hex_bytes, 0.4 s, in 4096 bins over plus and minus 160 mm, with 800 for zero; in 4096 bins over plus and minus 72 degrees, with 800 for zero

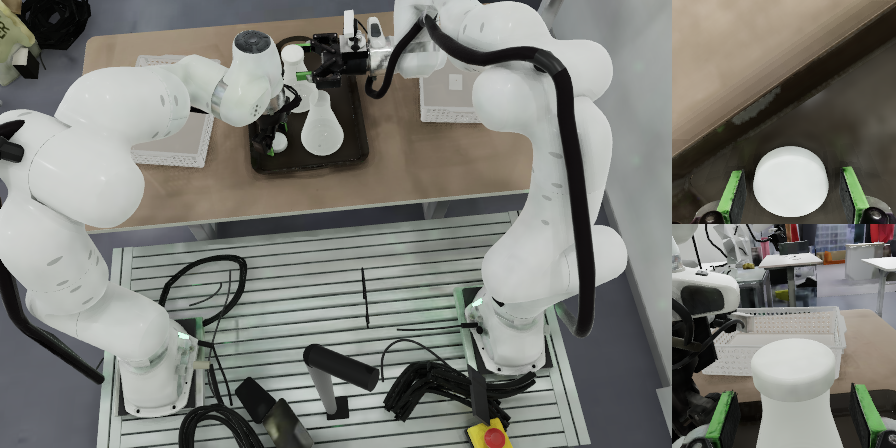R -108 976 837, -100 0 -6, -6 -1 100, 73. L -166 1103 702, -1 100 1, 42 0 91, 65. Camera 1120, -1 92 40, 100 2 0

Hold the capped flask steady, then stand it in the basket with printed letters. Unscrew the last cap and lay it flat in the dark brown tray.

8027F883F8008008001968057FC5AC8087FE841255
